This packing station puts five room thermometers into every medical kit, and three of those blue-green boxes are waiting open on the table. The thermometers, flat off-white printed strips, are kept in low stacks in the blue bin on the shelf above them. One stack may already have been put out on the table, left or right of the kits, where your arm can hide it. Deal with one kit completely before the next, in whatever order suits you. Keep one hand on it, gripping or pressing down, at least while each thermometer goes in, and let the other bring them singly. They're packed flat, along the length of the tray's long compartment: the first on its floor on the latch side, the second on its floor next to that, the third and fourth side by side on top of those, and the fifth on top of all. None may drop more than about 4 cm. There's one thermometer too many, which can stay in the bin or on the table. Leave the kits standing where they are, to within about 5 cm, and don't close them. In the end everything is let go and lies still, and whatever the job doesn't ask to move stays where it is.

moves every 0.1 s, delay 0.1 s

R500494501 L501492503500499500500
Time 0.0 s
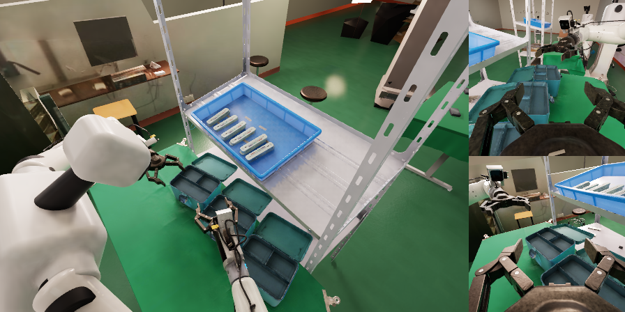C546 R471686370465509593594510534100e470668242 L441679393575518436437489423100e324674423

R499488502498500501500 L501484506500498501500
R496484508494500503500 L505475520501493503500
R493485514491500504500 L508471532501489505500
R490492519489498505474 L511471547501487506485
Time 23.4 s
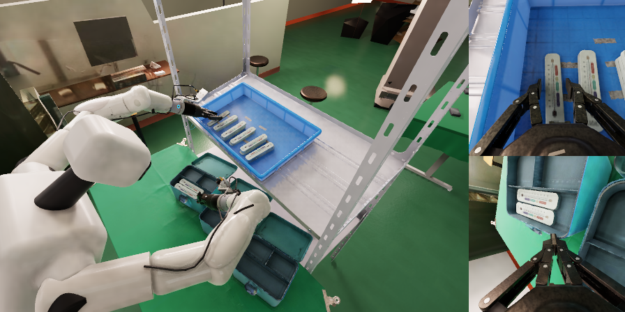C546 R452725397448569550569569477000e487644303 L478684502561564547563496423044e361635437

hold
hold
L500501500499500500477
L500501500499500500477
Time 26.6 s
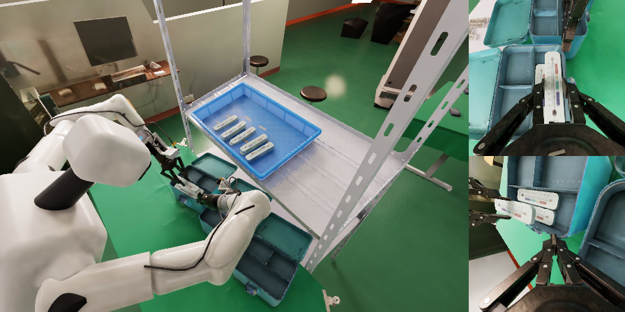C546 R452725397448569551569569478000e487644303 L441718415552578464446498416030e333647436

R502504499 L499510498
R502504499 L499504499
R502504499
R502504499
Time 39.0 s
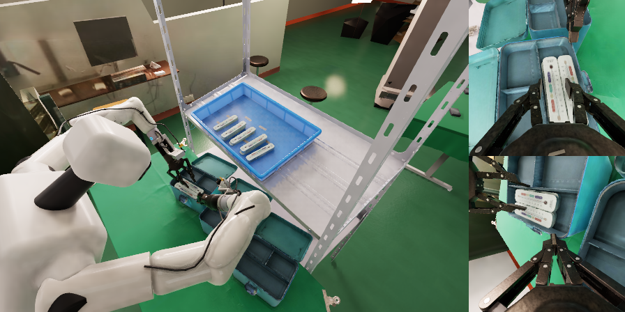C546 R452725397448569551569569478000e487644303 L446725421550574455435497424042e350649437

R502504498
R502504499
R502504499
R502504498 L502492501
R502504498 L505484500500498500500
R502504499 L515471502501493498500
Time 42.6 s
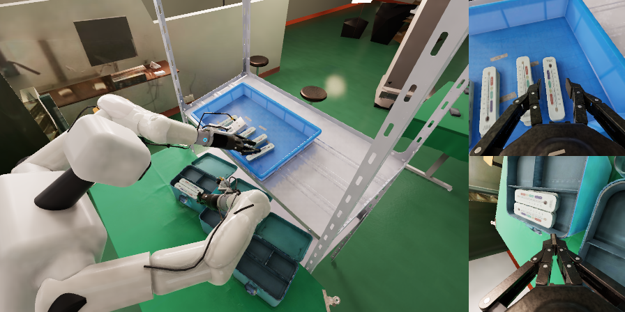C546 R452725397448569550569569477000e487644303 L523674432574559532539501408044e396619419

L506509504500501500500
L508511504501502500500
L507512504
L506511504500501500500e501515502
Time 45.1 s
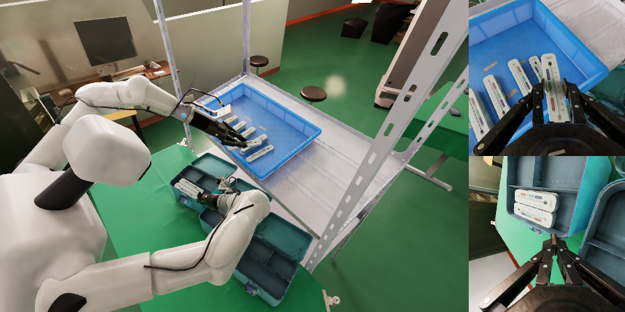C546 R452725397448569550569569477000e487644303 L506662424574567502502502400032e374614430

R501502499 L432519495494515503490
R501502499 L435531495495515502490
R501503499 L438538497496514501490
R501504499 L443549497496513501490
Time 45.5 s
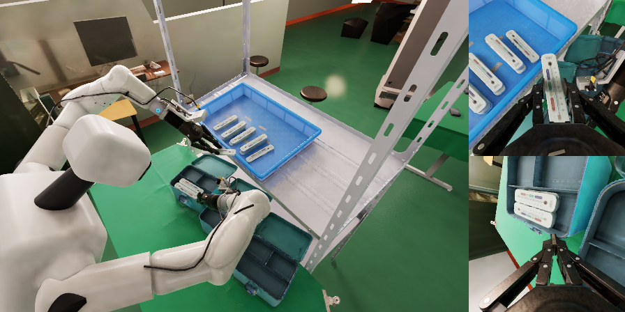C546 R452725397448569550569569478000e487644303 L482668421570569483478498402032e356622437

R502504498 L447554497497512500490
R502504498 L451560497498510500490
R502504499 L453561498499509501490
R502504499 L457564498500509502490
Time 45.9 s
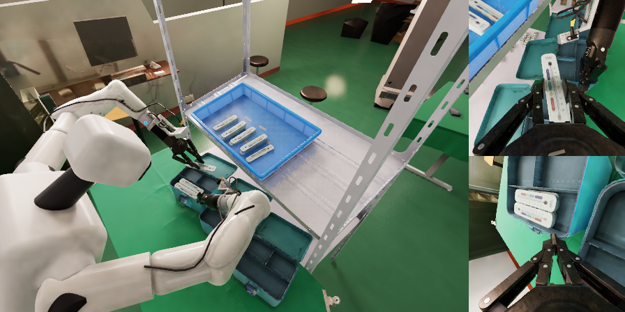C546 R452725397448569551569569478000e487644303 L459691419565569467456499410032e339639438

R502504498 L461564497500510503490
R502504498 L470558496499510503490
R502504499 L479549495499509503490
R502504499 L490533493498506502490
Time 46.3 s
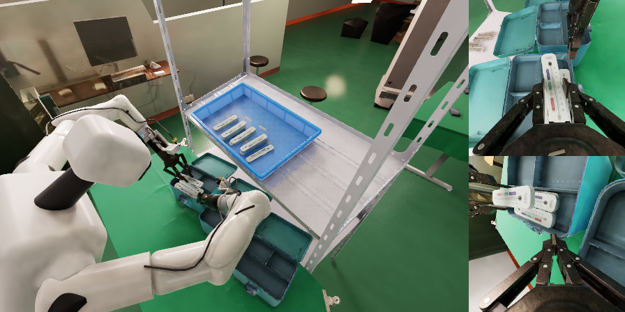C546 R452725397448569551569569478000e487644303 L445716419557571460443499418032e335648436

R502504498 L497521493498503501490
R502504498 L500509495
R502504499 L501503497
R502504499
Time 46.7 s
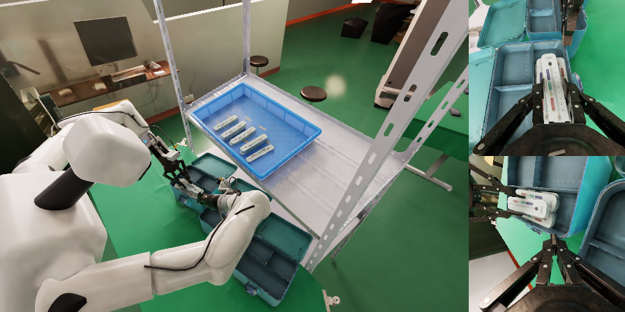C546 R452725397448569551569569478000e487644303 L442723418555572456440497420032e338651436

R502504498
R502504498
R502504499
R502504499
R502504498
R502504498
R502504499
R502504499
R502504498
R502504498
R502504499 L500500500500501500490
R502504499 L499501501500502500490
R502504498 L499501500500504500490
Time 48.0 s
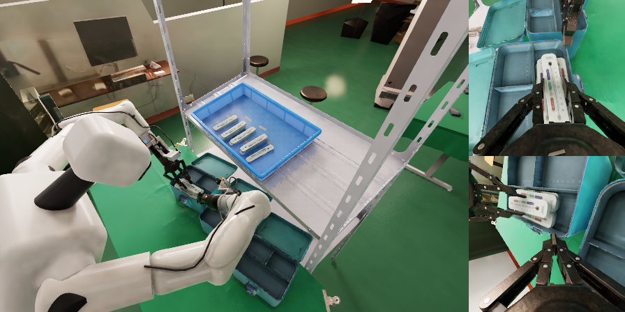C546 R452725397448569551569569478000e487644303 L443724418555571456439497420032e339652436

R502504498 L500502500500505500490
R502504499 L501503498
R502504499 L500504498
R502504498 L498504499
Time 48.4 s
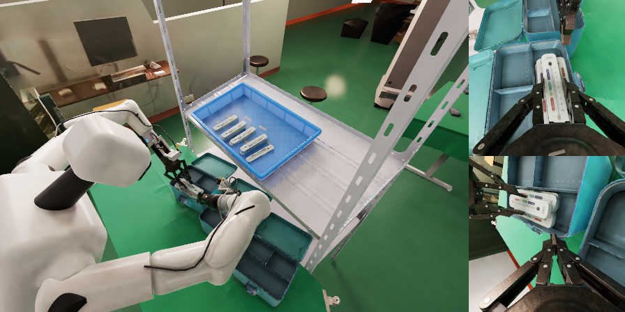C546 R452725397448569551569569478000e487644303 L443724418553571454436498424032e344652437

R502504498 L498503499
R502504499 L498502499500500500514
R502504499 L499502500500500500514
R502504498 L498501501500500501510e499495501
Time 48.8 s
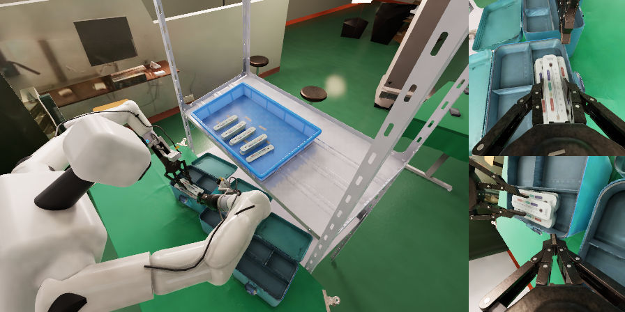C546 R452725397448569551569569478000e487644303 L443725417553571453435498424034e344652436

R502504498 Le499495501
R502504499 L501498501
R502504499
R502504498 L498502500
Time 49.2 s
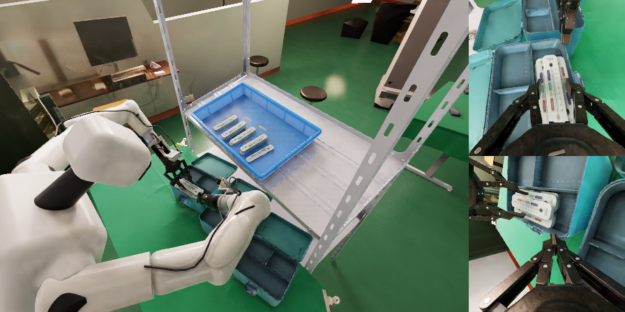C546 R452725397448569551569569478000e487644303 L443725418553571453435498424044e344651437

R502504498 L500493503500498500500
R502504499 L503482505500497500500
R502504499 L507469515500491500500
R502504498 L511460522501485501500
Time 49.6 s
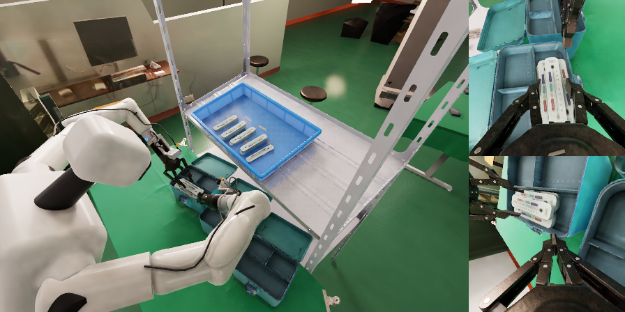C546 R452725397448569551569569478000e487644303 L443722418553571454437497422044e342650437

R503497497 L514453532502480500500
R504489495 L517449537502478500500
R513478487500503499500 L518448541502478501500
R518469481501506500500 L520447541502479501500
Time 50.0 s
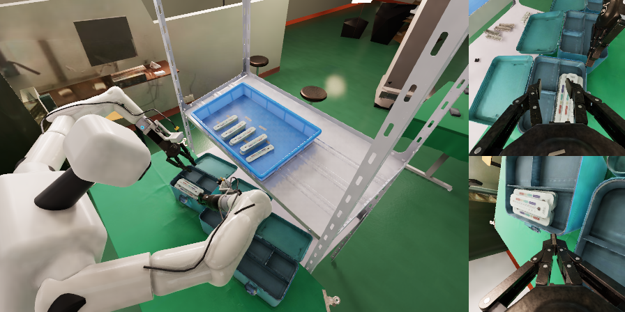C546 R453723395449570550569568476000e488642300 L450702431563573472466493406044e333640437

R529470471501508500500 L522447541502479501500
R533471465501509500500 L524449539502480501500
R536475461501509500500 L526451538503480501500
R537478461502509501500 L527455538504479501500
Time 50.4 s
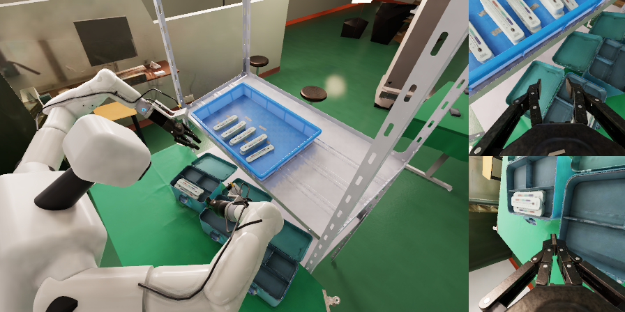C546 R464715384455570555567567469000e491636285 L457684446566574491496492400044e336630437

R537485460501510501500 L529459540504480501500
R538488459501510500500 L530463542504480501500
R537495459502509500500 L532475545503479502500
R537501461502510501500 L535485546503480502500
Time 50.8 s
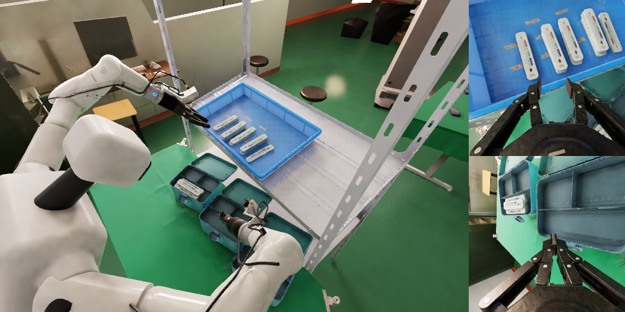C546 R480710367463570561562567460000e490634267 L467668466564575516530494405044e349616436

R528512468500508501500 L530502538502484502500
R520516477501506501500 L527513528501487502500
R509514490501503501500 L515520515500492502500
R503510497 L509519503
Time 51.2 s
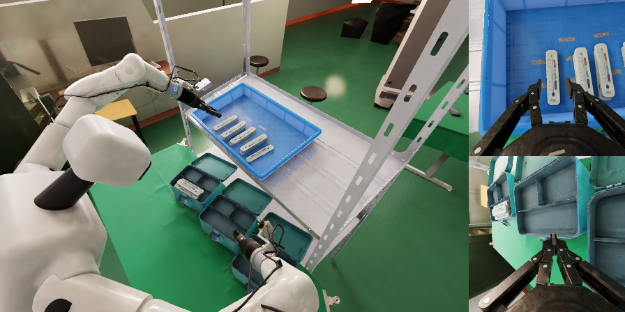C546 R493715353470570565558567454000e488636258 L478666484556576534555496417044e369610431

R499502504 L503511501
R498497505 L500505501
R498494506
R498494505
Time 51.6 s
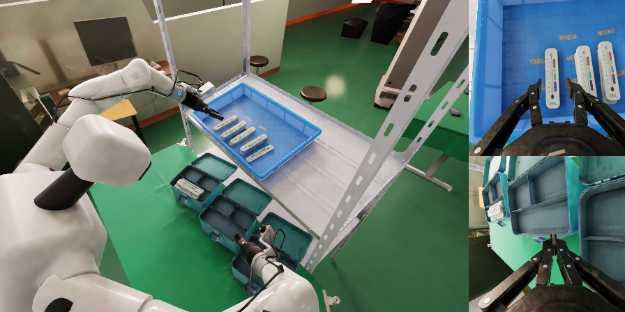C546 R494719351471571565556567452000e487638258 L481671485555576534556497417044e372612431

R498495505
R498495505
R498496503
R498498502
R499498501
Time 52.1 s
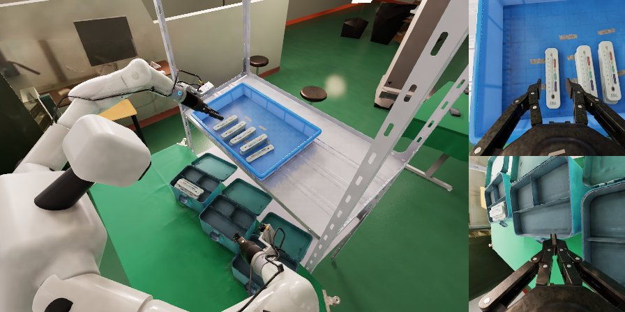C546 R494718352471570565556568453000e488638258 L481671485555576535556497417044e372612431

hold
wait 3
R499503499 L502503501
R498507498 L504506503
R497510497500501500500 L507512505
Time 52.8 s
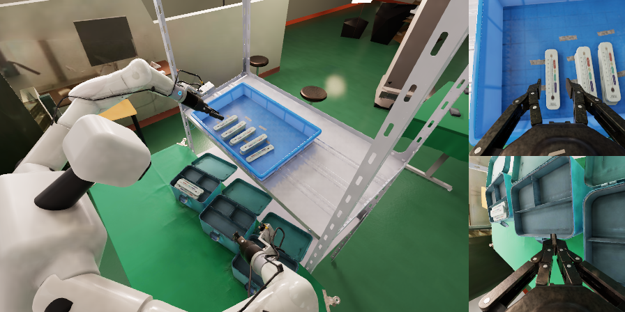C546 R493718352470569566556568453000e487638257 L482671485555576535556497417044e372613431

R496509497 L509515506
R497509496 L509517505
R497510497 L509518505
R498509499 L508516505
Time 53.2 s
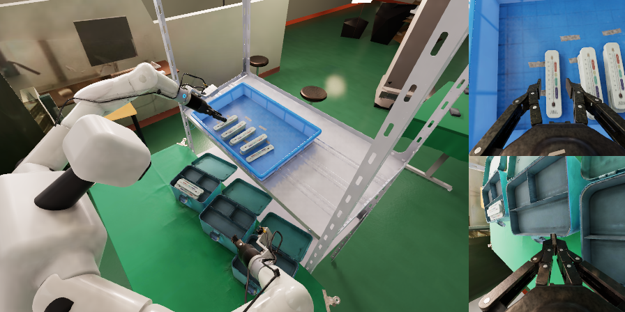C546 R492722351471569566556568453000e486639255 L485676488555576535556497417044e375615430

R499507499 L507514503
R500505500 L505510501
R500505501 L503508501
R499505501 L501505501
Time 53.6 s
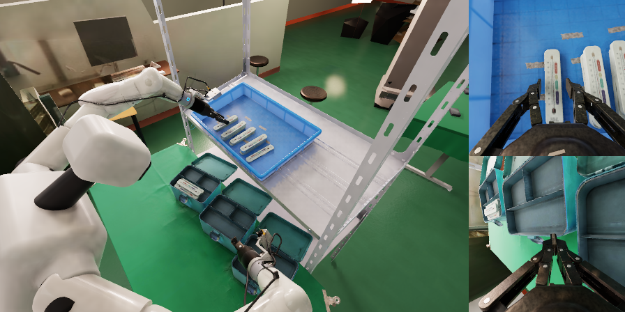C546 R492724351471569566556568453000e486640255 L487681489555576535556497417044e378618430

R499505500 L500504500
R499503500 L500502500
hold
L499501500500499500476
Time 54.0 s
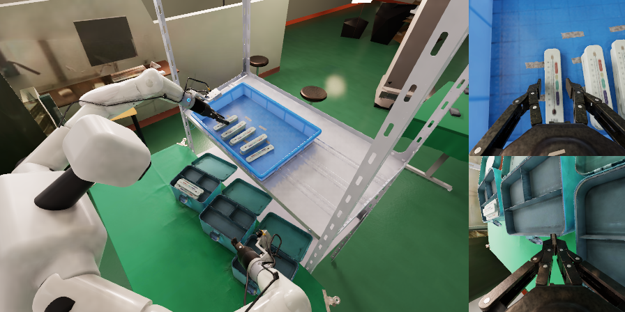C546 R492726351471569566556568453000e486641255 L488682489555576535556497417044e378618430

L499501500500499500476
L499501500500500501485
L499501501500500501491
L500501499500500500491
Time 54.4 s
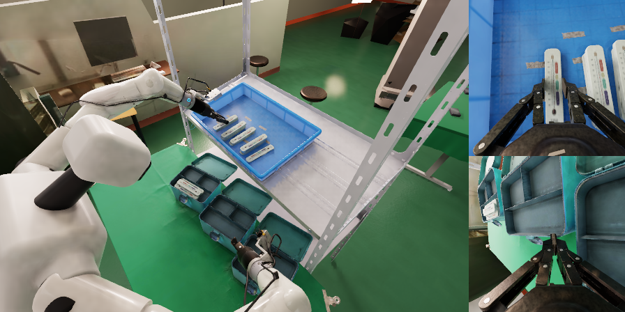C546 R492726351471569566556568453000e486641255 L488682490554576535557498418030e379618430

L500501498500500500491
L498492499
L498483498500502501490
L504467487500507501490
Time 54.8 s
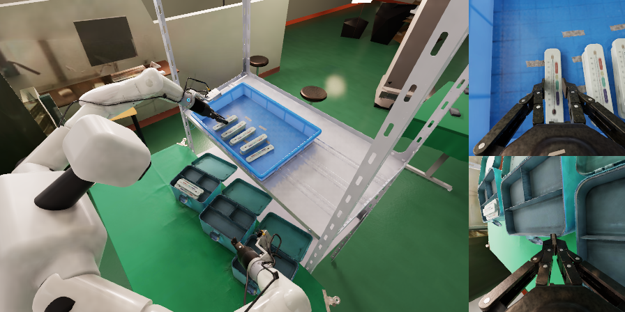C546 R492726351471569566556568453000e486641255 L487681489554577535556498417030e379617429

L509457475500510501490
L509459454500513501490
L505467439500515502490
L495478435500516503490
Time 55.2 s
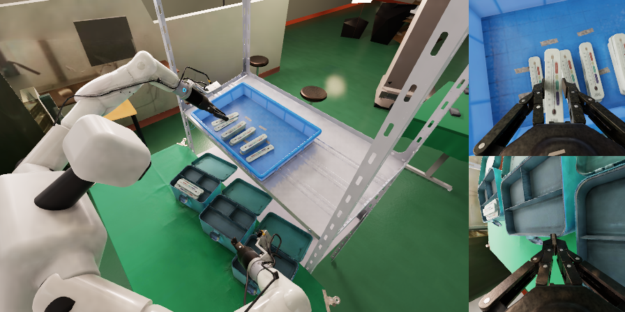C546 R492726351471569566556568453000e486641255 L488667475556579526542500409030e379609427

L488484438500515503490
L485493438500515503490
L485499437500515503490
L486507437500515504490
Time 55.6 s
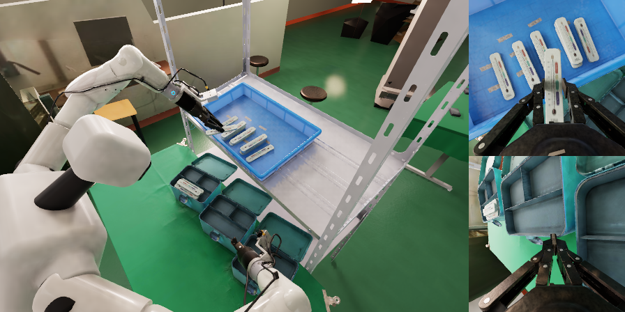C546 R492726351471569566556568453000e486641255 L484663448556582512520501402030e373605427

L488512437500515503490
L492519438500515504490
R500501500 L493526440500516504490
R500502499 L496532440499516505490
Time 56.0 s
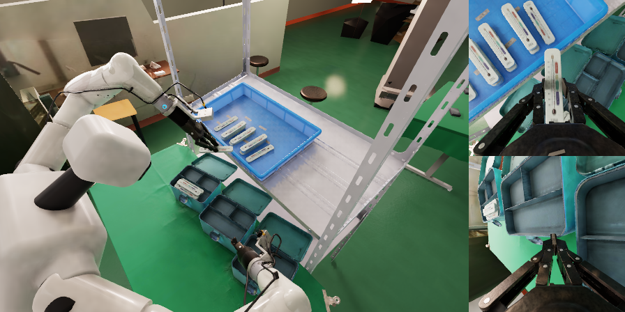C546 R492726351471569566556568453000e486641255 L480670422553585500498502400030e372606428

R500502499 L499535441498516506490e516506496
R501503499 L501538442499517506490e521508494
R501503498 L502540442499517505490
R500503498 L502545444499517505490
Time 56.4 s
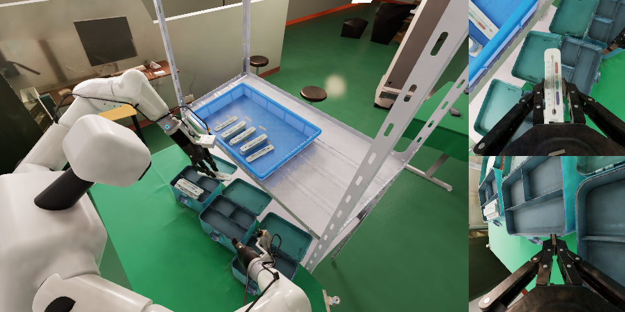C546 R492726351471569566556568453000e486641255 L479684399545589488475499403030e378610427

R500503498 L502547446499516505490
R500503498 L503549448499516503490
R500503497 L504551450500516502490
R501503497 L503548460500512501490
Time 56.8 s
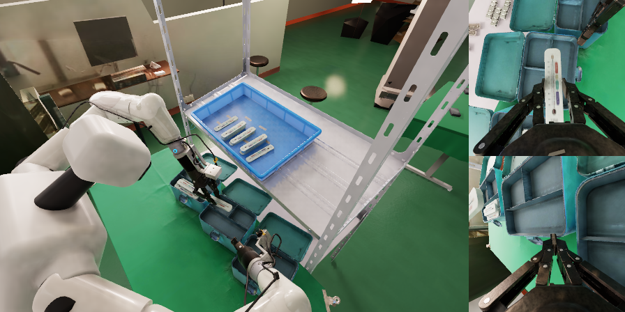C546 R492726351471569566556568454000e486641255 L480703378536591478453497412030e388620425

R501503497 L503542467500510500490
R500503497 L502530481500506500490
R500503497 L500520489
R501503497 L501508495
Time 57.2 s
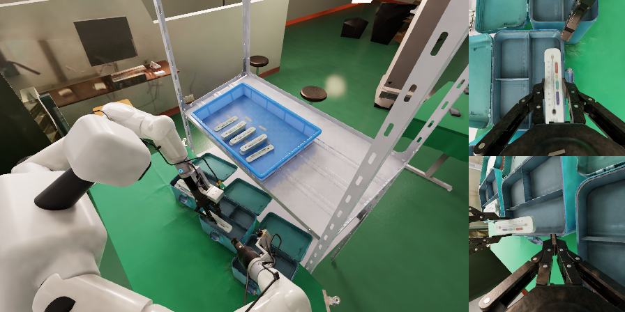C546 R492726351471569566556569454000e486642255 L481719368532591474444497418030e394629423

R501503497 L500503497
R500503497 L502499498
R500503497 L501499498
R501503497
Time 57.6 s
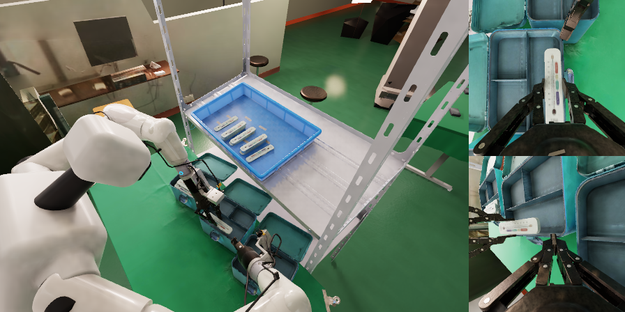C546 R492726351471569566556569454000e486642255 L481720367532591474443497418030e394630422

R501503497
R500503497
R500503497
R501503497
R501503497
R500503497
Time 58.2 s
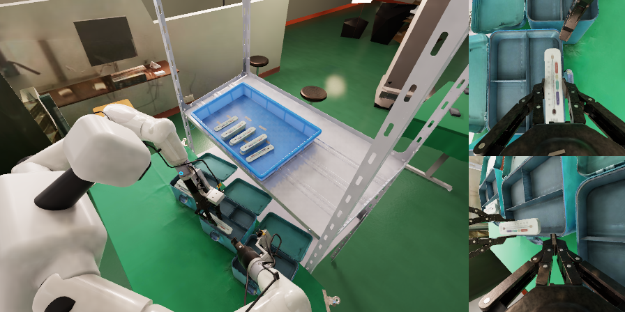C546 R492726351471569566556569454000e486642255 L481720367532591474443497418030e394630422

R500503497
R500503497
R501503497 L501503500
R501504497 L501505500
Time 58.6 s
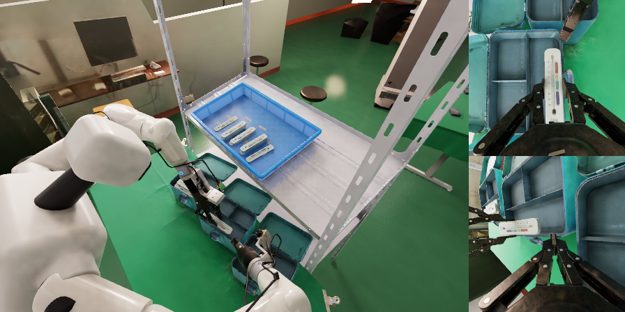C546 R492726351471569566556569454000e486642255 L481720367533591474443497418030e394631422

R500504497 L500510500
R500504497 L499512500
R501504497 L499510500
R501504497 L499506500
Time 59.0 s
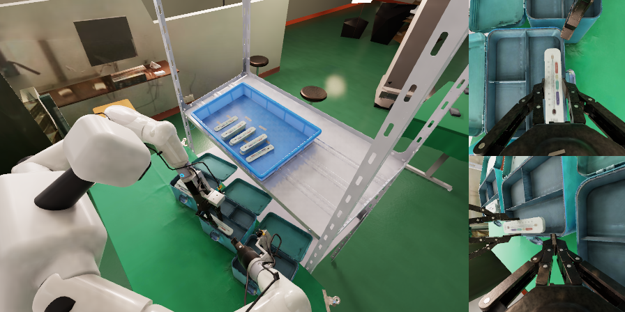C546 R492726351471569567556569454000e486642255 L482723367533591474443497418030e395632422

R500504497 L499503500500500500515
R500504497 L499502501500500500515
R501504497 L499502501500500500511
R501504497 L499502502
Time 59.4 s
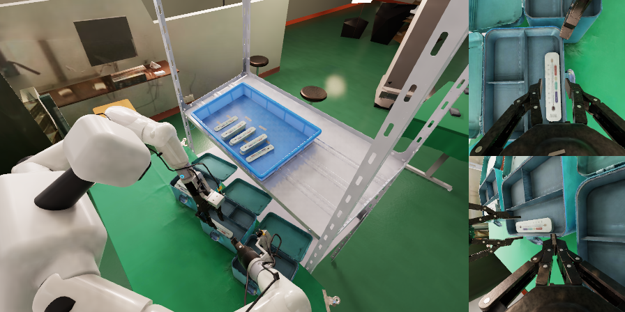C546 R492726351471569567556569454000e486642255 L482724367533591474443498418042e395633422

R500504497 L499501501
R500504497
R501504497
R501504497 L499493505
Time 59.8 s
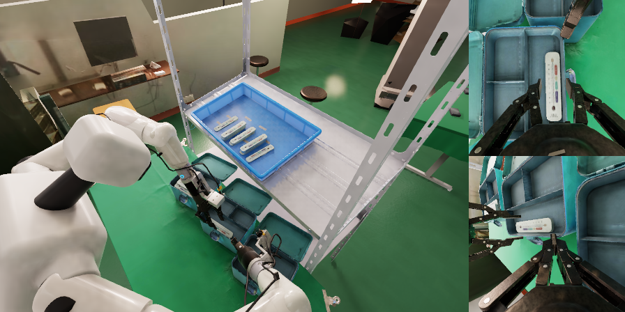C546 R492726351471569567556569454000e486642255 L482724367533591474443497418044e394633423

R500504497 L499485509500498501500
R500504497 L501471524499493500500
R501504497 L501462534499490500500
R501504497 L500456548500485499500
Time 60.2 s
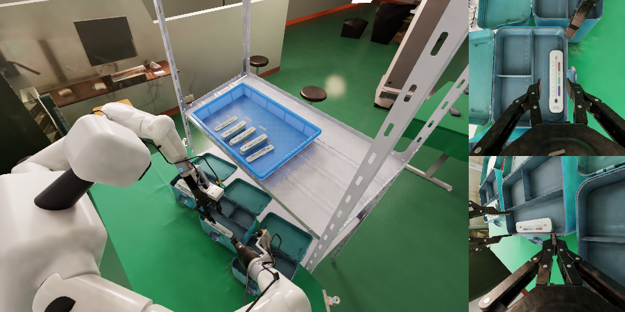C546 R492726351471569567556569454000e486642255 L481717373533591475448496415044e392628424

R500504497 L500452553500484498500
R500504497 L499452557500483497500
R501504497 L500454558500482496500
R500502497 L500456558501483495500
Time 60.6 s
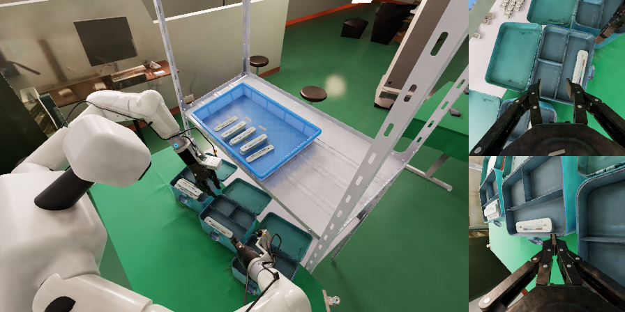C546 R492726351471569567556569454000e486642255 L480699394540590483469496405044e383618428

R500500498 L500457559502482494500
L500458560502481493500
L499461560502482493500
L499465563503482494500
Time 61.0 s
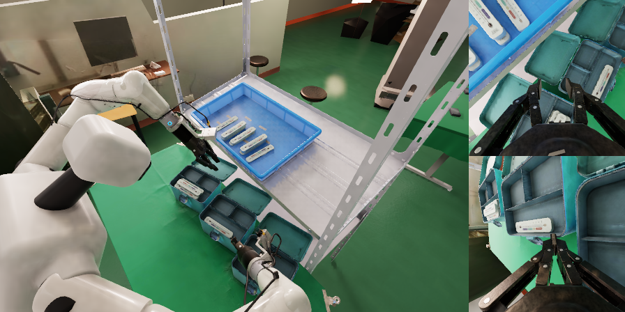C546 R492726351471569566556568453000e486641255 L480682417550587496495499400044e373611430

L500467564503482493500
L502471565502483494500
L503475567501482495500
L504483568500482495500
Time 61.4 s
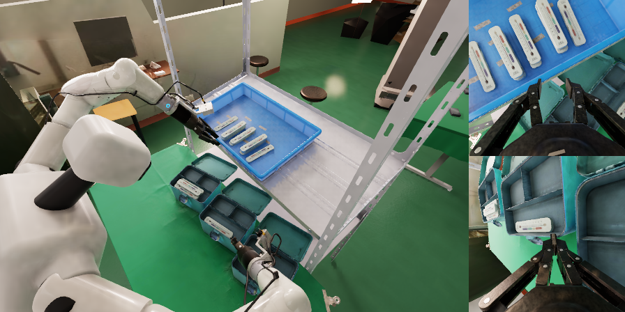C546 R492726351471569566556568453000e486641255 L480670444556582513521501402044e368607431

L506489566500484495500
L506501566500483496500
L508509564500483497500
L508518551501487497500
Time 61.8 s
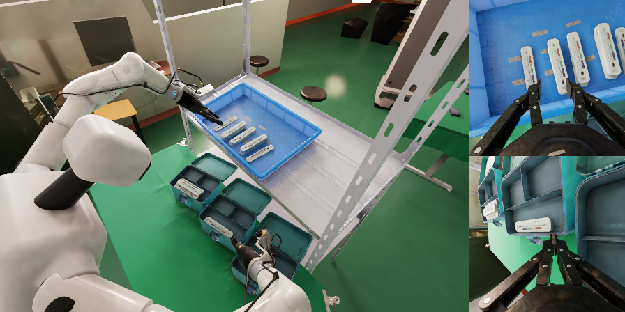C546 R492726351471569566556568453000e486641255 L482667473556578527546499411044e370608430

L508524538501490497500
L504523521500494499500
L502519509
L503508501
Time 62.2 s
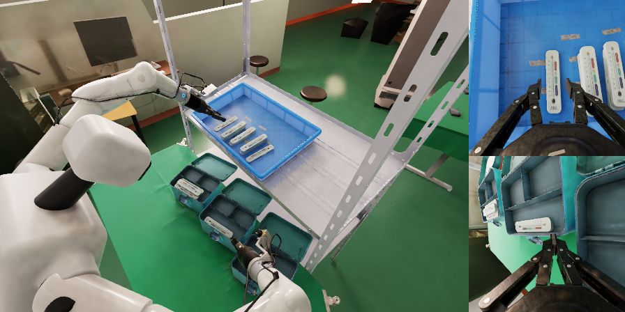C546 R492726351471569566556568453000e486641255 L483675487554576535557498418044e374613430

L501503500
hold
hold
L503502501
L504504502
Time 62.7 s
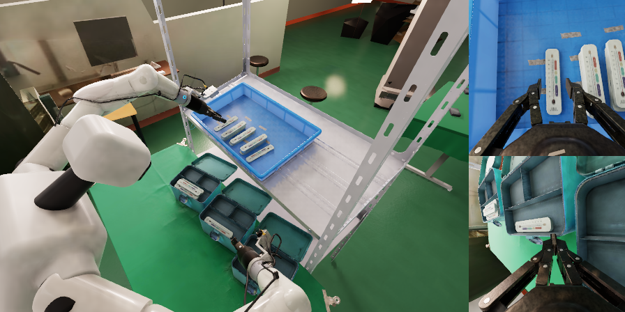C546 R492726351471569566556568453000e486641255 L484677487554576535557498418044e375615431

L506509503
L508511504
L509513502
L508512501
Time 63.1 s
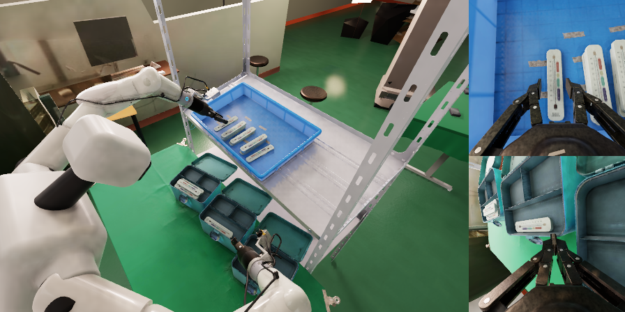C546 R492726351471569566556568453000e486641255 L486681489554576535557498418044e377617430

L506509501
L504506501
L503503499
L502501499
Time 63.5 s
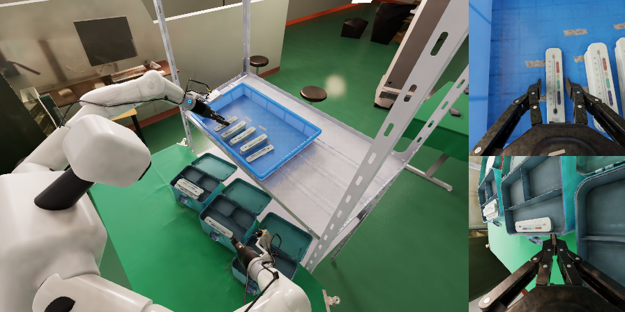C546 R492726351471569566556568453000e486641255 L488684490554576535557498418044e379619430

L502500499
hold
L502500499500500500477
L502500499500500500477
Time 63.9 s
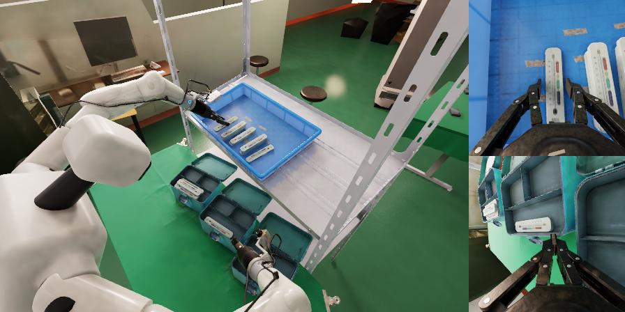C546 R492726351471569566556568453000e486641255 L488684490554576535557498418040e379619430

L501500499500500500485
L500500500500500500491
L500500500500500500491
L500500500500500500491
L500491498
L499482496500502500490
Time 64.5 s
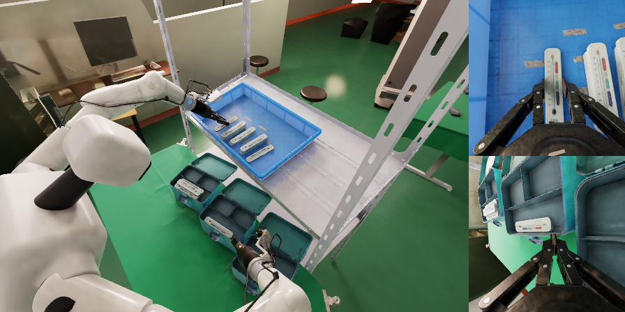C546 R492726351471569566556568453000e486641255 L488684490554576535557498418030e379619430

L504467486500507501490
L506458478500510502490
L510458457499512502490
L510465442499514503490
